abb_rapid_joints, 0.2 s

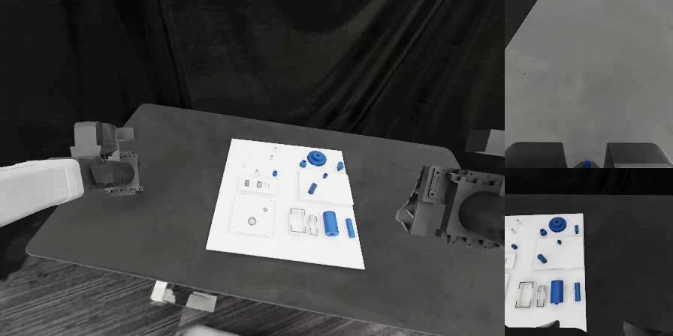R joints 1 73 71 -43 0 0, 332 -246 217, 70 0 -71, 1 -100 1, 74. L joints 16 101 59 -11 -2 -1, 387 365 37, 57 19 -80, 31 -95 -1, 7. Camera 128 34 548, 61 6 -79, 17 -98 5
T_ROB_R: MoveAbsJ [0.7,73.3,70.6,-42.6,0.2,-0.4], vmax, fine, tool0;
T_ROB_R: g_MoveTo 74.0;
T_ROB_L: MoveAbsJ [15.9,101.2,58.8,-10.8,-1.8,-1.2], vmax, fine, tool0;
T_ROB_L: g_MoveTo 6.8;

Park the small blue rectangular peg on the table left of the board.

T_ROB_L: MoveAbsJ [16.4,104.1,57.6,-7.8,-0.8,-0.3], vmax, fine, tool0;
T_ROB_L: g_MoveTo 0.0;
